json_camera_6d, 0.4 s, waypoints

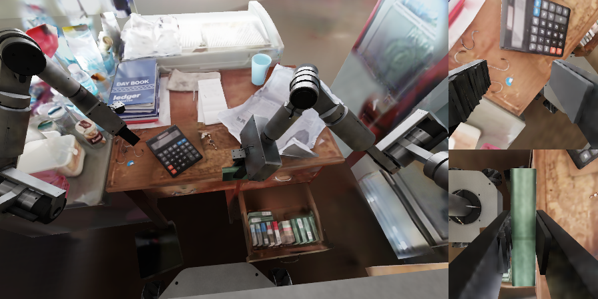R 41 61 620, -36 54 76, -12 -83 54, 19. L -282 -45 619, 27 46 84, 72 48 -49, 64. Base. Head -5 57. Camera 639, 2 -55 -84
{"right": {"position": [0.041, 0.061, 0.620], "rotation": [-0.925, -0.107, -0.364, -0.116, -0.833, 0.541], "gripper": 0.019}, "left": {"position": [-0.282, -0.045, 0.619], "rotation": [0.635, -0.745, 0.205, 0.724, 0.481, -0.494], "gripper": 0.064}, "base": [0.000, 0.000, 0.000], "head": [-0.088, 0.994]}

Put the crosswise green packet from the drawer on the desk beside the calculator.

{"right": {"position": [0.016, 0.035, 0.643], "rotation": [-0.923, -0.128, -0.363, -0.090, -0.845, 0.527], "gripper": 0.015}, "left": {"position": [-0.282, -0.045, 0.619], "rotation": [0.634, -0.745, 0.205, 0.724, 0.481, -0.494], "gripper": 0.064}, "base": [0.000, 0.000, 0.000], "head": [-0.088, 0.994]}
